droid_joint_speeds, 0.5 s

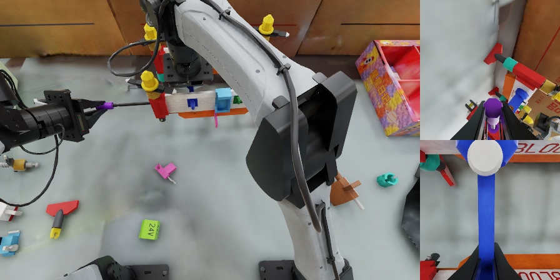R joints 32 132 132 -78 8 28, 431 43 144, 26 0 -97, 6 -100 2, 10. L joints 27 86 55 -26 43 -67, 366 255 151, 67 -43 -60, 68 3 73, 15. Camera 80 6 553, 43 -1 -90, -3 -100 0

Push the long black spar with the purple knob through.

[-0.01, -0.01, -0.02, 0.01, 0.00, -0.01, 1.00, -0.16, -0.10, -0.10, 0.13, -0.11, -0.19, 1.00]
